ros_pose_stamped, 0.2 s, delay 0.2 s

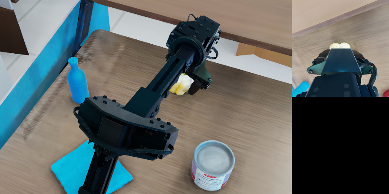R 477 26 34, 12 21 -97, -22 -95 -23, 44. Camera 7 -127 572, 57 29 -77, 45 -89 0
pose: {position: {x: 0.4768, y: 0.0264, z: 0.0342}, orientation: {x: -0.986, y: 0.115, z: -0.050, w: 0.112}}
gripper: {position: 0.0439}

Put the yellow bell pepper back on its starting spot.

pose: {position: {x: 0.4770, y: 0.0240, z: 0.0427}, orientation: {x: -0.985, y: 0.119, z: -0.053, w: 0.112}}
gripper: {position: 0.0496}
